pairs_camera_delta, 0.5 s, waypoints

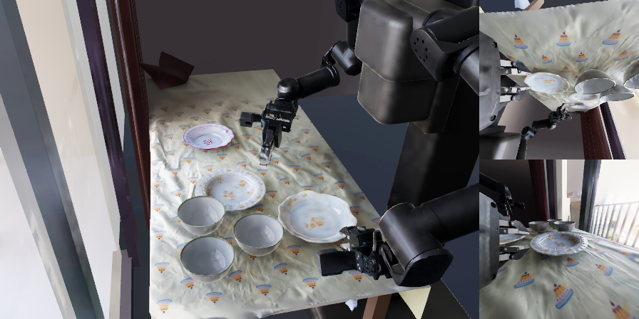R 80 -1 1355, -29 81 -51, 10 56 82, 25. L 258 191 1011, -17 -3 99, -10 -99 -5, 26. Camera 826, 0 -83 -55

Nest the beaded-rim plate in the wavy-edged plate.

R: position x=-38 y=-7 z=+36 rotation rx=-1.9 ry=+8.4 rz=+5.6 grip=+2 | L: position x=+0 y=+0 z=+0 grip=+1
